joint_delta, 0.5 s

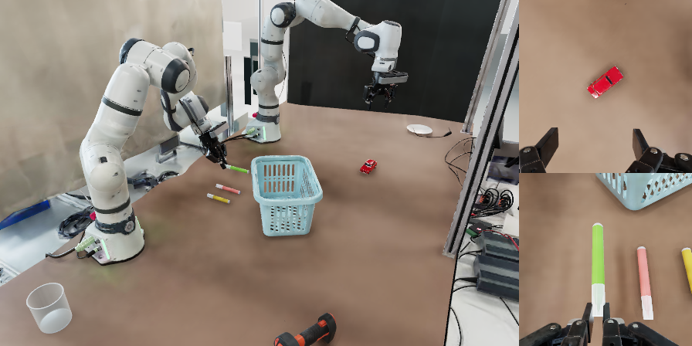R joints 58 29 41 -120 -63 119 137, 48 28 75, 54 1 -84, 4 -100 1, 14. L joints -4 5 -4 -108 0 113 40, 579 461 301, 0 -2 -100, -72 -69 1, 80. Camera 882 -1126 857, -43 75 -50, 87 49 0

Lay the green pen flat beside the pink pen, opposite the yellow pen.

R522572465533452515545486 L504521499463505561617500
